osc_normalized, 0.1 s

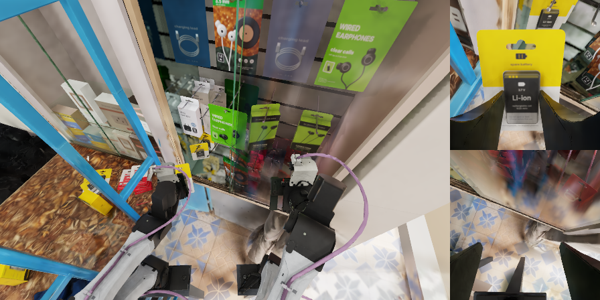R 190 -242 303, 83 2 -56, 1 -100 -1, 87. L 308 131 184, 95 2 -31, 7 -99 15, 38. Camera -82 -61 866, 62 1 -78, -1 -100 -3

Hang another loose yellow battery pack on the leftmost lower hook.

[0.000, 0.000, 0.000, 0.000, 0.000, 0.000, -1.00, 0.060, -0.026, -0.029, 0.035, -0.035, -0.023, 1.00]
